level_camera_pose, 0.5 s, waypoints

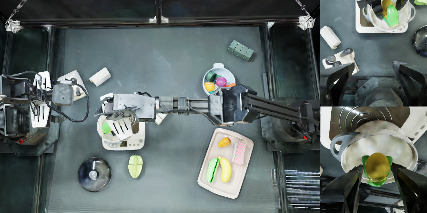R -162 900 147, -23 97 -9, 45 2 -89, 43. L -288 785 186, 35 94 2, 2 1 -100, 61. Camera 994, 0 97 23, 100 0 0
R460725287477597491545502411043 L428696296535594502502501400061

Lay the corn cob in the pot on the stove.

R460731286478597490544501410000
